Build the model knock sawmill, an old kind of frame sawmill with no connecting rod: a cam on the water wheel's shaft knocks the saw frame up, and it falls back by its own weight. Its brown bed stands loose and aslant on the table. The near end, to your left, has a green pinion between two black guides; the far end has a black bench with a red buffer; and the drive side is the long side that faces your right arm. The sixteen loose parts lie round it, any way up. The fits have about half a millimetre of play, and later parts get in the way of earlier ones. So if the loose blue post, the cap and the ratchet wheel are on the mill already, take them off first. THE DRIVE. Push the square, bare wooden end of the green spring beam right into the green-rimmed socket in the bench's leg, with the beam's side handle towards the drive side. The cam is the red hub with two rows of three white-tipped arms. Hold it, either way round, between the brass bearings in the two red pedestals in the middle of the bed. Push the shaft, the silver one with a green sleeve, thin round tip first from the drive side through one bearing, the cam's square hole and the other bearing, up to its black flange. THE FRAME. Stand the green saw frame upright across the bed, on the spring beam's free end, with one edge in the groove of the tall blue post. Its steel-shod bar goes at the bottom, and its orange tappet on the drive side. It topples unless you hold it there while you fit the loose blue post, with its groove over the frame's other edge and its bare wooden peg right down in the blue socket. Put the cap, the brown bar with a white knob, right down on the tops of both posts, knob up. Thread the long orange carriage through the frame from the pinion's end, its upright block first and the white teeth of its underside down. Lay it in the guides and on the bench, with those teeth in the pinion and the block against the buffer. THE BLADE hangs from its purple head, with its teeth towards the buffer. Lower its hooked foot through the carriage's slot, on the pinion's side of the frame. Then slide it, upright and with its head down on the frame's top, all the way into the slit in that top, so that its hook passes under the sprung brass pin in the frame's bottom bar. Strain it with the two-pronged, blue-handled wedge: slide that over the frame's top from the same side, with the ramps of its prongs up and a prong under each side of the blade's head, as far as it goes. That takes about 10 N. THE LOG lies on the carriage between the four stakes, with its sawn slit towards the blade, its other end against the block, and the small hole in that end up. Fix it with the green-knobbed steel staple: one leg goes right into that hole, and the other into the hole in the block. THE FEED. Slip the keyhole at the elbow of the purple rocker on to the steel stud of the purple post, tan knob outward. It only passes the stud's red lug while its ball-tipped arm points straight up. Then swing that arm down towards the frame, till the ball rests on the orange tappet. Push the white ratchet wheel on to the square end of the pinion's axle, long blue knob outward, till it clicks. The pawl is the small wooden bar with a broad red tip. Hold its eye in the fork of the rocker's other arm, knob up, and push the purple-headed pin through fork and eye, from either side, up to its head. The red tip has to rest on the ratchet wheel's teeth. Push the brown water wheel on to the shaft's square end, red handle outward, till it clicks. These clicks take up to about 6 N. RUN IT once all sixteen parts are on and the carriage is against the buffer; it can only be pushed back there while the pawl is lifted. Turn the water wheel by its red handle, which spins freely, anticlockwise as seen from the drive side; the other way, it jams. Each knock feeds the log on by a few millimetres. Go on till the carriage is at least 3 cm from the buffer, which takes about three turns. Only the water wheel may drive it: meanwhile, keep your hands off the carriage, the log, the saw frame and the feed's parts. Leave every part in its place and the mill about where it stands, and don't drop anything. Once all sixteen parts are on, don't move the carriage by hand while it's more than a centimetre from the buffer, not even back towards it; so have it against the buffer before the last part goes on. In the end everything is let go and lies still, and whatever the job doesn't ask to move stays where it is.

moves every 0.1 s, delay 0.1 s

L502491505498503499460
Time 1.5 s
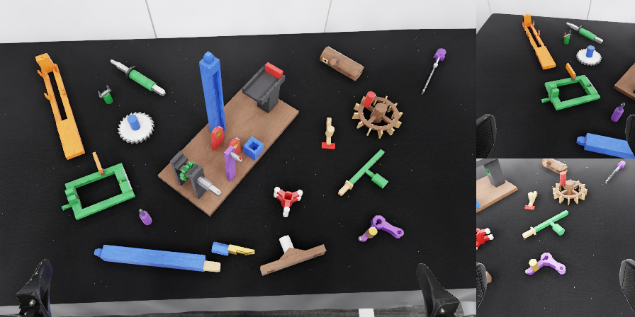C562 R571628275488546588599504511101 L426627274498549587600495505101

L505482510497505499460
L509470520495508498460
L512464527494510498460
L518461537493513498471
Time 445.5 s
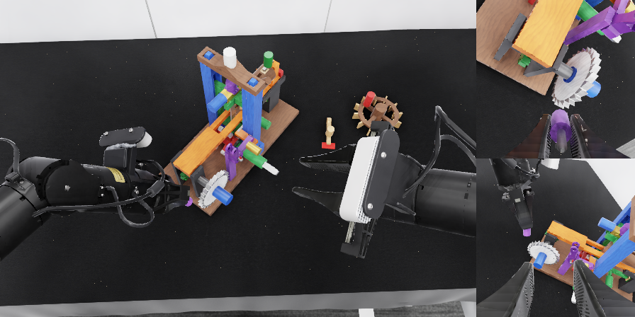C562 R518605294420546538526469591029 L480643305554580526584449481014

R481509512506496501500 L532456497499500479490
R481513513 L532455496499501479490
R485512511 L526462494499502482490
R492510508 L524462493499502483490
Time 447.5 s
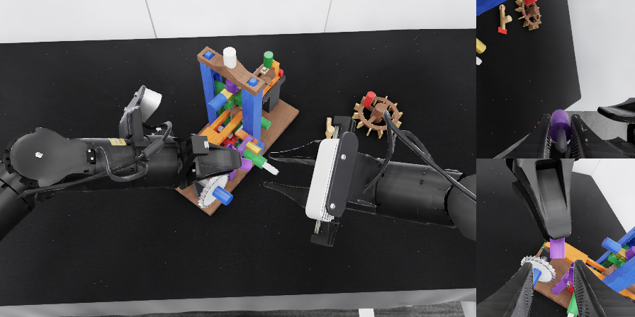C562 R511609298418544537523465591029 L500614305586545524549414484014

L504493494500503498490
L503494495
L502496496
L501497498
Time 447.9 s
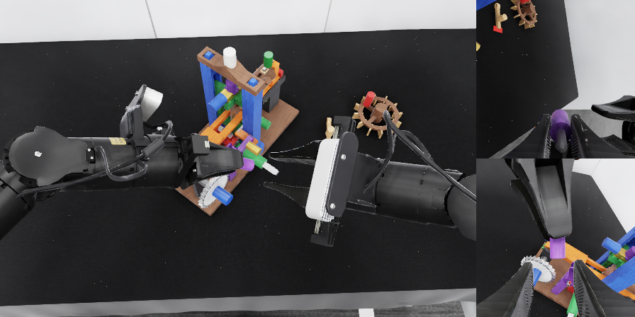C562 R511609298418544537523465591029 L500613304587544523548414483014

L500498499
hold
hold
hold
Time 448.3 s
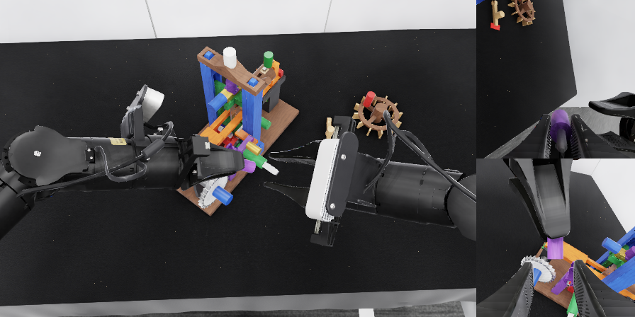C562 R511609298418544537523465591029 L501612304587543522547414483014

R494504504
R489506507499501500500
R487507508
R491503506
R493501505
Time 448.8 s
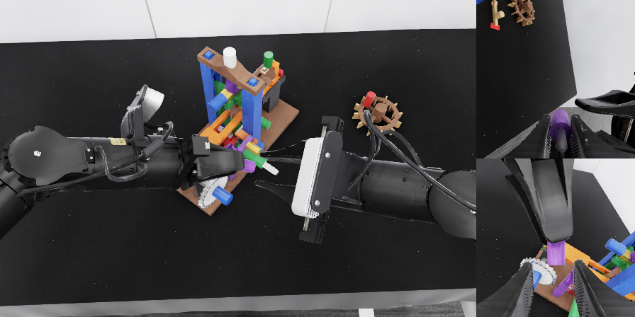C562 R507612300419545537523466591029 L501612304587543522547414483014

R493500504
R492500504
R492500505
R493499504
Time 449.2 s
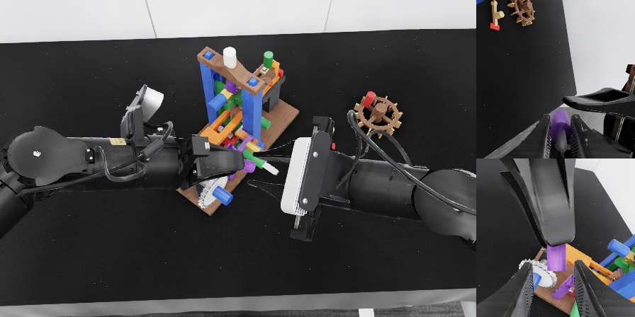C562 R505614301419545537523466591029 L501612304587543522547414483014

R493498504
R493497504
R495496503
R497495502
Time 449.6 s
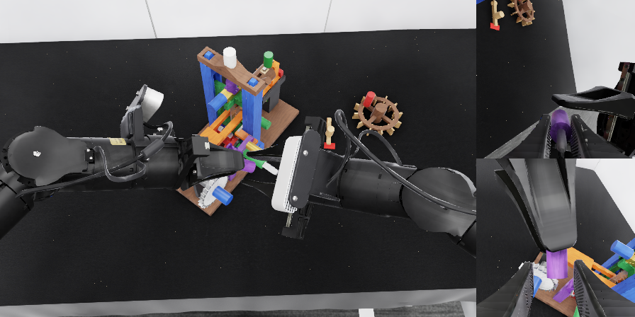C562 R503615302419545537523467591029 L501612304587543522547414483014

R498494501
R498494501
R498494501
R499494501
R499495500
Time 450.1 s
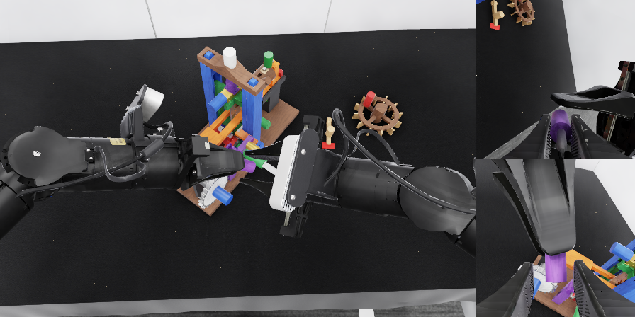C562 R503614302419545537524467591029 L501612304587543522547414483014

R499497500
hold
hold
hold
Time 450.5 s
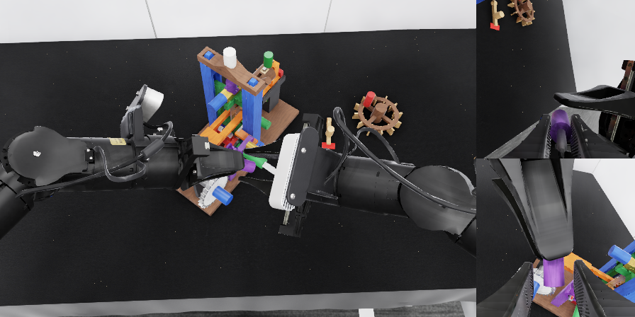C562 R503614302419544538524466591029 L501612304587543522547414483014

R500500500500500500470
R501500500500500500470
R500500500500500500486
R500500500500500500487
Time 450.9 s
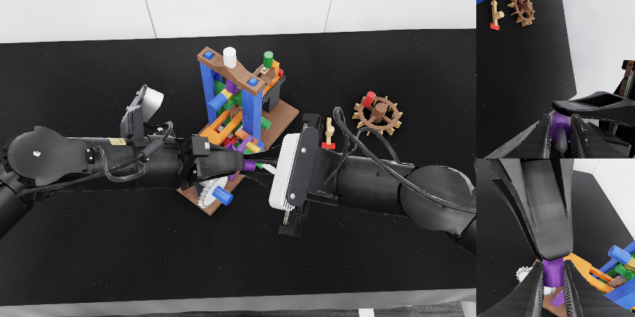C562 R503614302419544538524466591014 L501612304587543522547414483014

R500500500500500500487
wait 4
L500500500500500500516
L500500500500500500516
R504503502499502500490 L500500500500500500512
R508505505498504501490
R510506506497506501490
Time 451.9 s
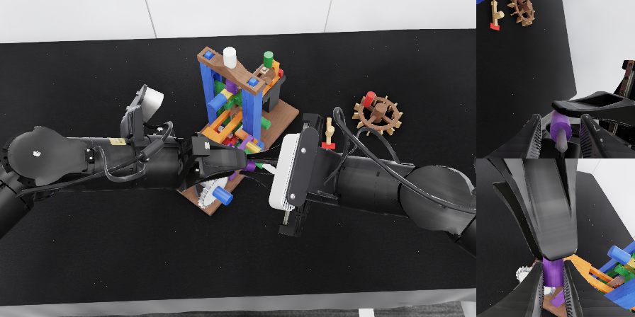C562 R503614303419544538524466591014 L501612304587543522547414483029

R513507506496507501490
R515507506495508501490
R518507506496508501490
R522507506494510502490
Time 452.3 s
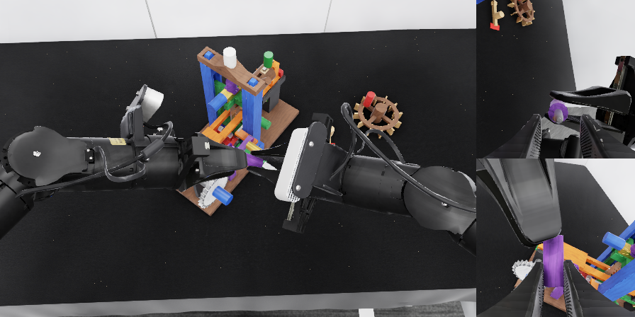C562 R506616305421545542532471590014 L501612304587543522547414483029

R526505506493512502490
R532495499491514504490 L494497499
R536487493489515505490 L489494497
R527490490491510504490 L490495498
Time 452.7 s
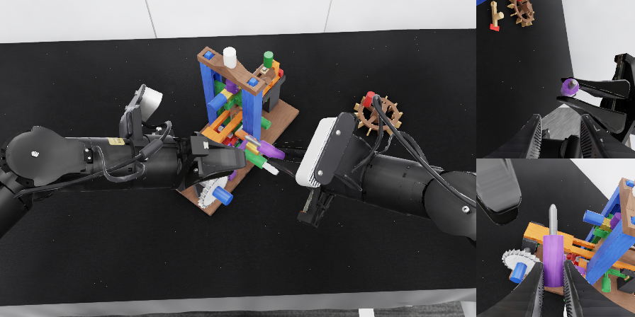C562 R515613307426545550547481586014 L499611304587543523547413482029

R527488488491510503490 L487495496
R529483487491512502490 L482494496
R528483488491512502490 L483494496
R532487491491515500490 L481492498499499500509
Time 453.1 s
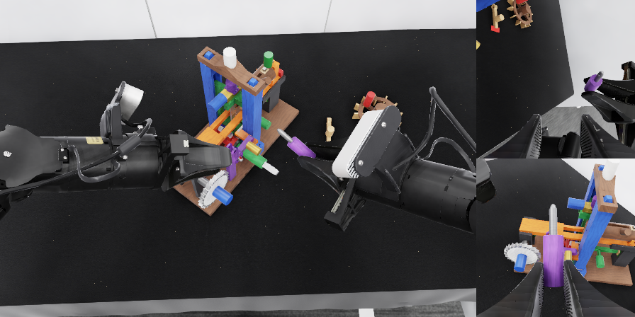C562 R524608304431547555558491581014 L494608302588542523546413482029

R536491494490517498490 L478489501500499500509
R535494496490518498490 L495497510502497500500
R532497498491517497490 L514506517505497500500
R527499499493514497490 L526513522507496501500
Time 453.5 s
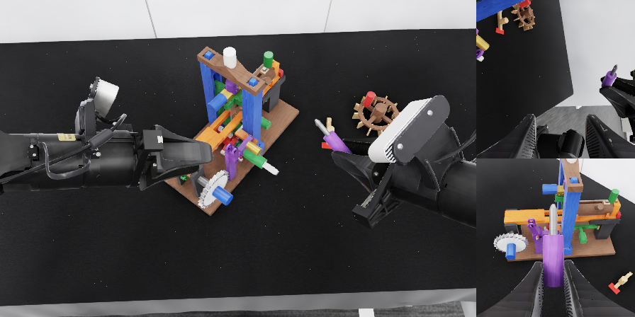C562 R533604303442554561572498570014 L492606303588541525546413481038

R525498500494514498490 L531518527512497504500
R524495500494514499490 L532521528516499508500
R520493500495513500490 L536518525520501509500
R516493499496511500490 L539514523522503510500
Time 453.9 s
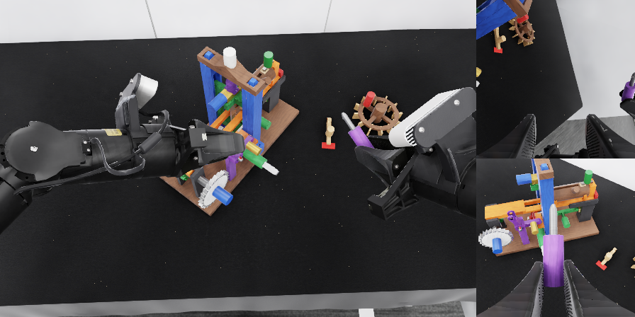C562 R539603304452559565581502559014 L502612311585543531551420470038

R511496499498507499490 L527509516516502507500
R507499499499504499490 L528510513515502507500
R505501499 L532512512515502507500
R504501499 L534513512515502507500
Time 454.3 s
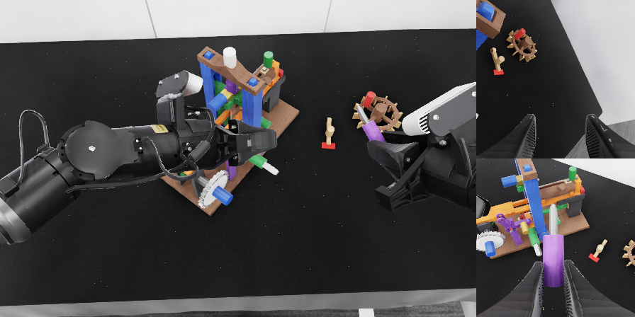C562 R541601305455560567584503554014 L512615314583544534556431454038

R504501498 L534518512514502507500
R504501498 L535521511514502507500
R503501499 L536522511515503507500
R502500499 L536524510515503507500
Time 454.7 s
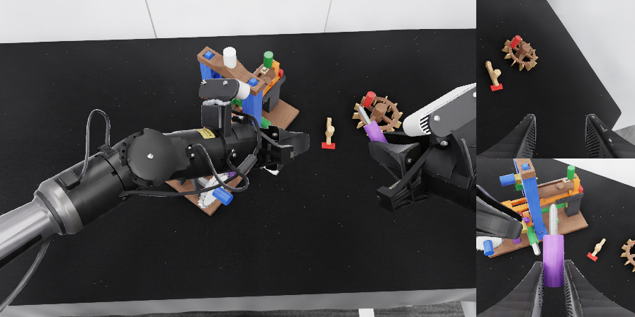C562 R542602304456560567585502553014 L524622317581546537559442444038

L536526510515502507500
L535526509514501506500
L532528511513500506500
L530530513514499507500
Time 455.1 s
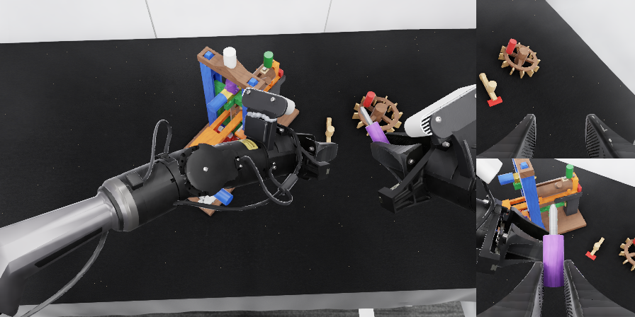C562 R542602304456560567585502553014 L535632320578547541561456434038

L528530515513498506500
L522531519514496507500
L517533523515495508500
L511526521513496507500
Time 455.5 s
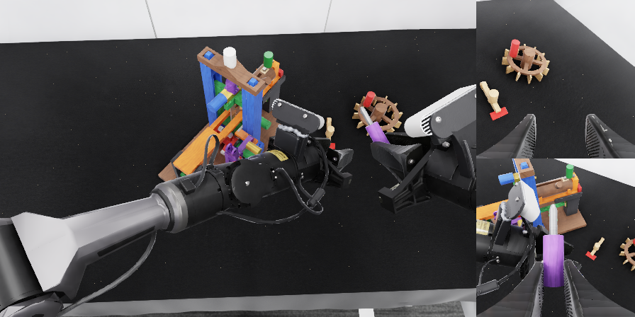C562 R542602304456560567585502553014 L542643326573548549566470431038

L506526522512494507500
L502527524512493507500
L499530528513491508500
L496531528513491509500
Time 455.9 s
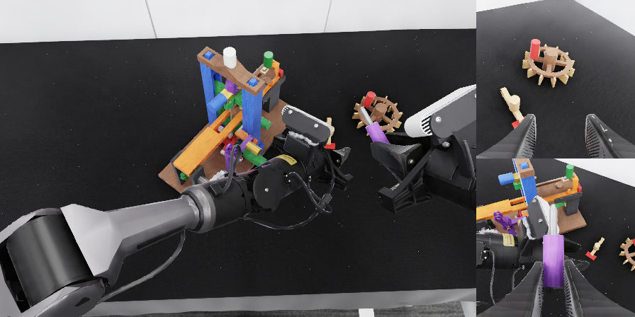C562 R542602304456560567585502553014 L542653333565548559572484433038

L497523521511493507500
L497518518509494506500
L497514516507495505500
L498513515507496505500
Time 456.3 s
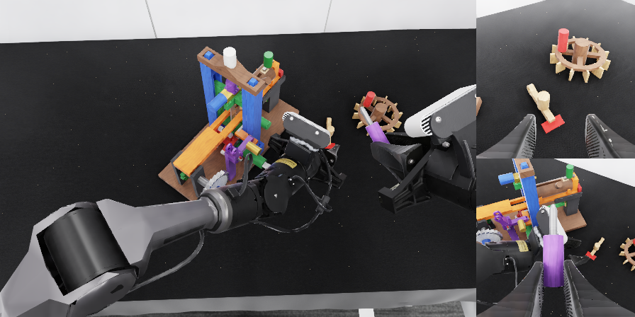C562 R542602304456560567585502553014 L540661340557548567577497436038

L497512514506496504500
L497508511504496502500
L500505510503497501500
L502503510503498500500
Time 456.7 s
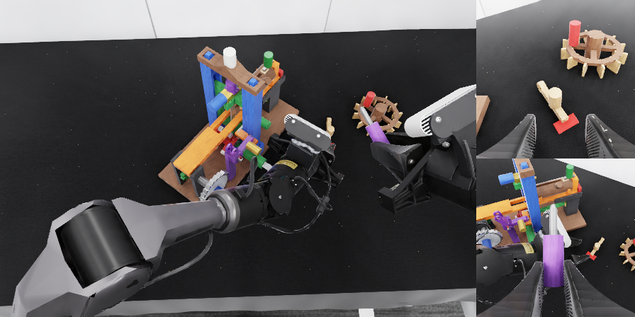C562 R542602304456560567585502553014 L540665342554548569578501438038

L503503511
L503504511
L504503511
L503503510
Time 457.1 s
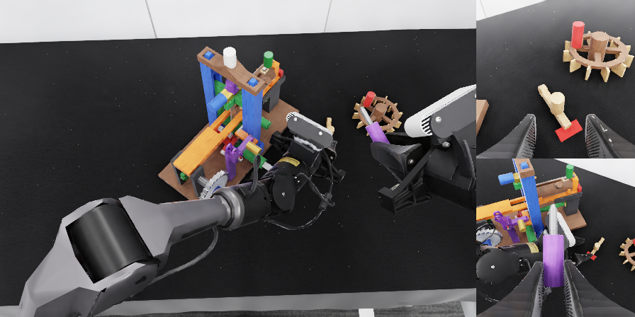C562 R542602304456560567585502553014 L541666345554547570579501439038

L501503507
L500503504
L500502503
L500501502
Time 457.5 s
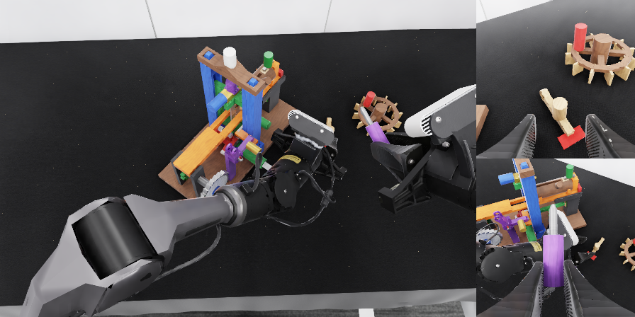C562 R542602304456560567585502553014 L541666346553546571579502439038

L500501502
L500502502
L500501502
hold
L500499502
L499499502
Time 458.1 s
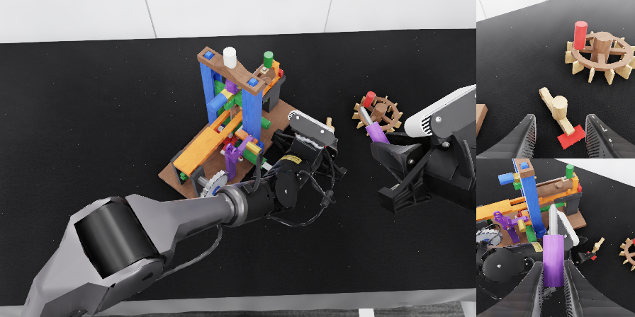C562 R542602304456560567585502553014 L542666346553546571579502439038

hold
hold
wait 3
L504504505
L508507510
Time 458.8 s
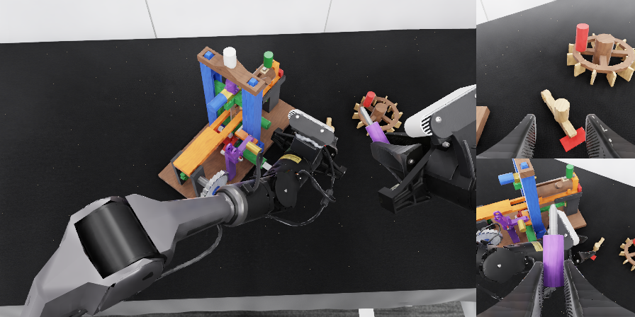C562 R542602304456560567585502553014 L542666347553546571579503439038

L510509511
L507507507
L506506505
L506506504
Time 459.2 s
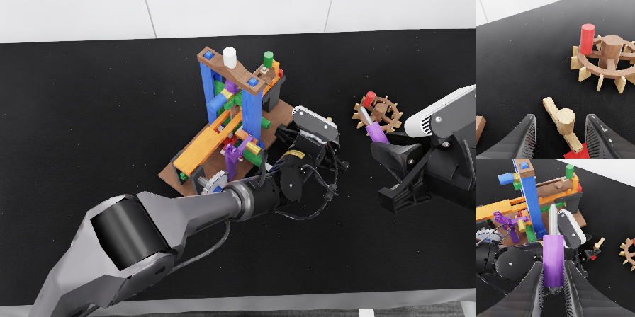C562 R542602304456560567585502553014 L544669351552545573580504440038

L507505504
L507505504
L506505502
L506505502
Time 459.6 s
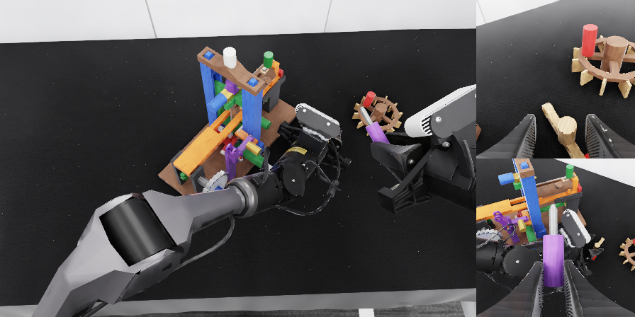C562 R542602304456560567585502553014 L545670353552545573580504440038

L506505503
L505504501
L503503499
L503502498
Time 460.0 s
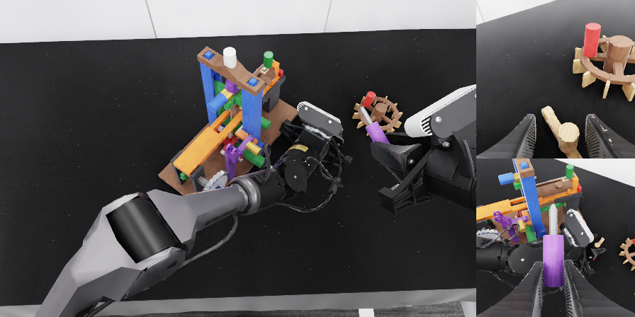C562 R542602304456560567585502553014 L546671354552545573580504440038

L503501497
L503501497
L503501497
L502501498
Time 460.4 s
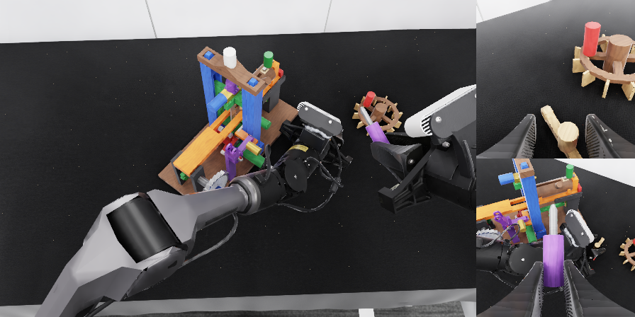C562 R542602304456560567585502553014 L546671354552546572580504440038

L501500498
hold
hold
L500500500500500500462
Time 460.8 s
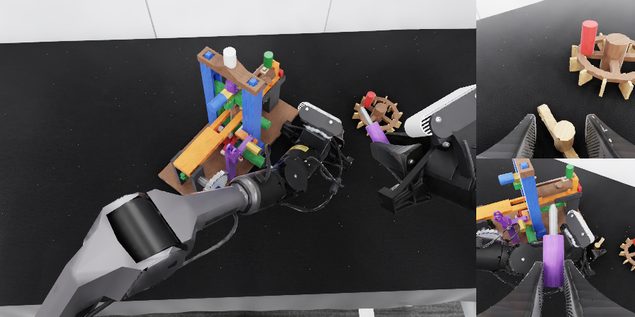C562 R542602304456560567585502553014 L546671354553546571579503439038

L500500500501500500462
L500500500501500500478
L500500500500500500488
L500500500500500501488
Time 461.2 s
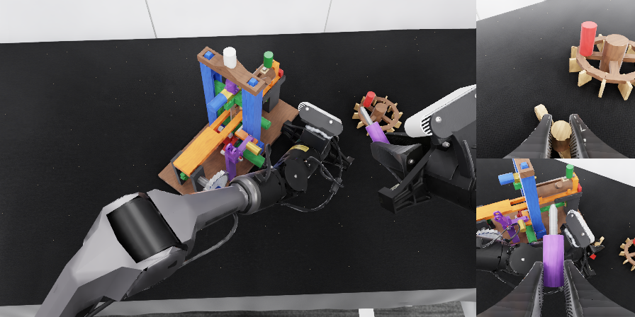C562 R542602304456560567585502553014 L547671354553546571579503439013

L500500500500500501488
L500495500
L500489499
L500482499
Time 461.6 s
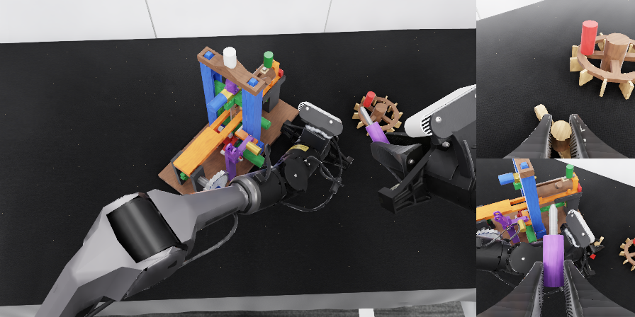C562 R542602304456560567585502553014 L546671354552547571579504439013

L501475498500500498490
L503462498503501496490
L504454499506502494490
L504449498508503494490
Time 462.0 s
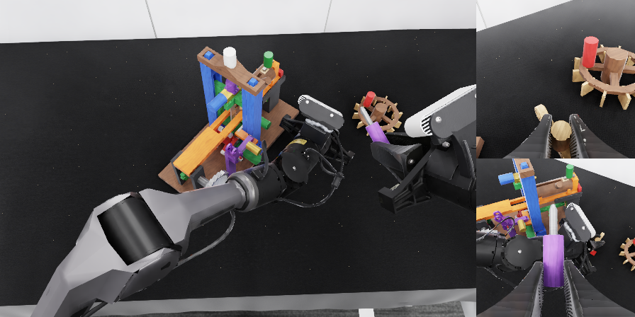C562 R542602304456560567585502553014 L546663354553544573580503440013

L503448497508503493490
L501453496508503494490
L499454496508503494490
L498454496509502494490
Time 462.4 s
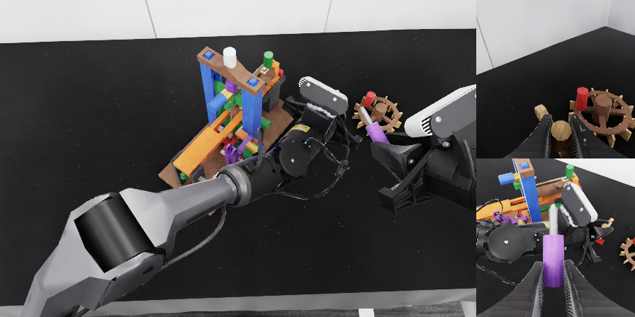C562 R542602304456560567585502553014 L547647354558533574578504438013

L496452496509502494490
L497465498507501495490
L494464498507500495490
L491461499508500495490
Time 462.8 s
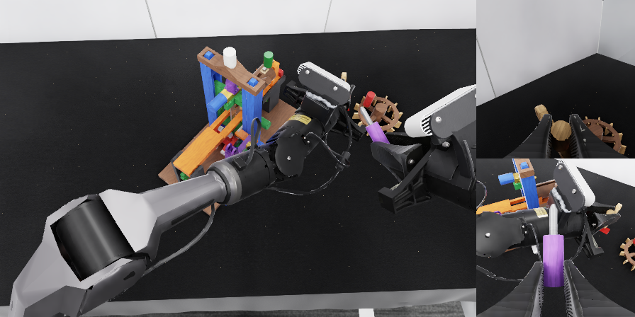C562 R542602304456560567585502553014 L547635353561525575576505436013

L488454499510500494490
L490464501508499495490
L487463501508499495490
L484461501509499495490
